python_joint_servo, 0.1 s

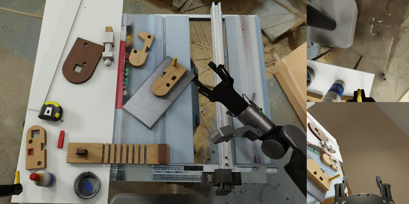R joints 14 53 -38 -99 -13 -20 -7, 506 -106 168, 71 70 8, 29 -39 87, 69. L joints -44 116 70 -122 50 -54 -23, 201 408 61, 6 -13 -99, -20 97 -14, 9. Camera 172 32 909, 33 0 -95, 1 -100 0
right.servo_j([0.243, 0.928, -0.662, -1.734, -0.234, -0.347, -0.126])
right.gripper.move(0.069)
left.servo_j([-0.771, 2.030, 1.229, -2.131, 0.870, -0.950, -0.406])
left.gripper.move(0.009)

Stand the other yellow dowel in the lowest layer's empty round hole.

right.gripper.move(0.070)
left.servo_j([-0.774, 2.041, 1.206, -2.045, 0.731, -0.986, -0.377])
left.gripper.move(0.000)
